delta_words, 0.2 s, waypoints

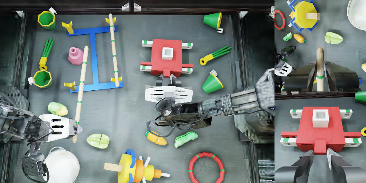R 108 836 276, 2 68 74, 100 1 -4, 24. L -167 703 76, 48 88 -3, -88 48 5, 9. Camera 908, 0 97 26, 100 0 0

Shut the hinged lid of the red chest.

R right 2 down 7 tipaway 1 ccw 1 tipright 1 close 3 L right 0 close 9
